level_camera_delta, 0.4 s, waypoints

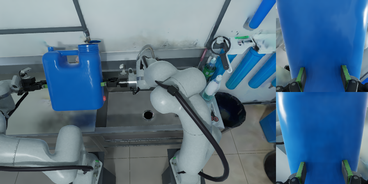R -250 891 629, -100 -3 -4, -4 62 78, 66. L -581 887 617, 100 -1 6, 4 -63 -78, 67. Camera 1149, -2 85 53, 100 2 0

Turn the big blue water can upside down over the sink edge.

R480483486399495496499 L533490493398507496499
